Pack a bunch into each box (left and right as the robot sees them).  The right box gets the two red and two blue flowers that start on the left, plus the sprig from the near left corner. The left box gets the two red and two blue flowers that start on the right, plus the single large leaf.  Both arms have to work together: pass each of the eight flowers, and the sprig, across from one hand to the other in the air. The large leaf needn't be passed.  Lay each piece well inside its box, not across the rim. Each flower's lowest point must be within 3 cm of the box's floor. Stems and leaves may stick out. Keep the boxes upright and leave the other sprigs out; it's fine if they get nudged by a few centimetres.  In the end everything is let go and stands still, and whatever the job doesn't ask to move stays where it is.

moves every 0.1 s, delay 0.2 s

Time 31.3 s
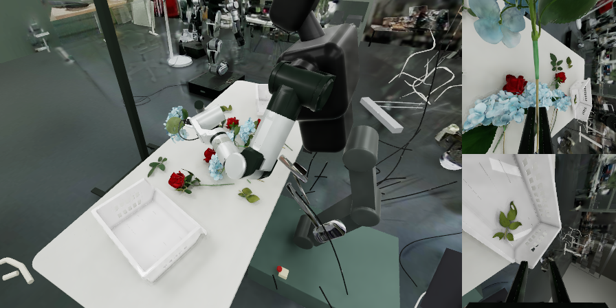C541 R597666604538569562537427558031e632609549 L474662481496571570531434569003e511628384

L503476530505503497498e487495522
L502486517502502498498e492497513
L500495507e497499506
L500500502
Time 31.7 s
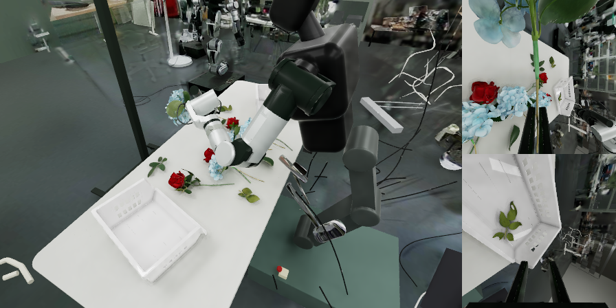C541 R597666604538569562537427558031e632609549 L475651496503564576530427561003e504626395

hold
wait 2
R493502498500499502500e499500500
R474506495500496508500e496502501
R446511489499491517500e491505503
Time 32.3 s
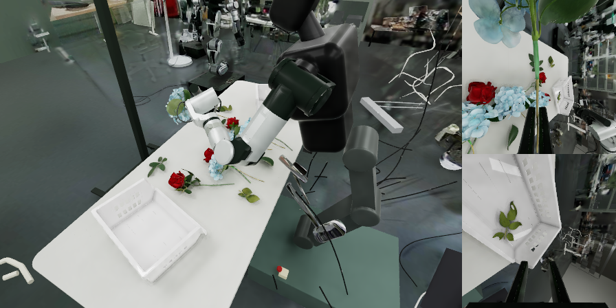C541 R597667604538569562537428558031e632609549 L475650497504564576530426560003e503626397

R421514478498487525500e486507504
R402513464496485531500e481509505
R389508447492483535500e477510505
R382499429488482538500e474510506
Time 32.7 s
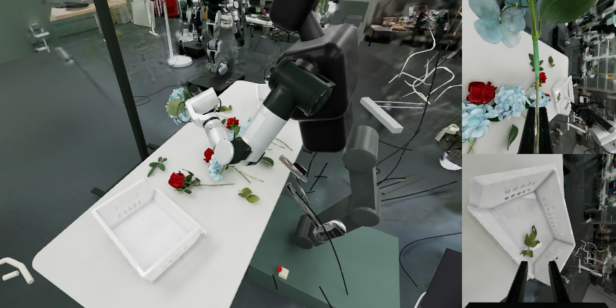C541 R573671597509576564548440565031e628611550 L475650497504564576530426561003e503626397

R385488411483481539500e472509506
R395477397478480537500e472507506
R412467387474480534500e472506505
R432460383472480529500e473504505
